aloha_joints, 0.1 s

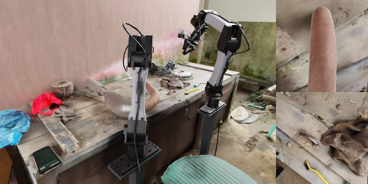R joints -26 78 97 -85 -22 -62, 272 -371 312, 50 18 -85, 59 -79 18, 94. L joints -49 118 109 -52 -1 -31, 342 -75 178, 34 -37 -87, -36 -90 24, 93. Camera -410 685 519, 68 -63 -38, -68 -73 0
[-0.850, 2.052, 1.908, -0.900, -0.014, -0.537, 0.99, -0.460, 1.366, 1.695, -1.492, -0.388, -1.078, 0.99]

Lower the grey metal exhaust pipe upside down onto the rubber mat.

done
